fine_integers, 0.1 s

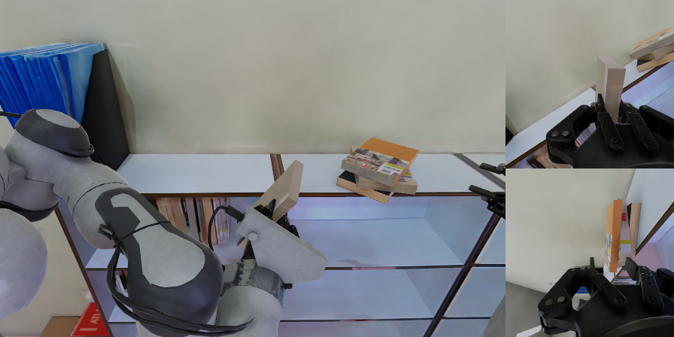R 371 -518 397, 75 66 1, 1 0 -100, 55. L 314 -63 358, 97 -25 4, -20 -83 -52, 24. Camera -135 0 715, 87 -2 -50, -2 -100 1
37095,-51804,39676,-14617,6549,-6686,5485,31389,-6306,35823,-18809,7977,-21025,2394

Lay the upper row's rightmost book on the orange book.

37095,-51799,39676,-14615,6561,-6688,5509,30538,-8833,41226,-16748,9386,-20760,0
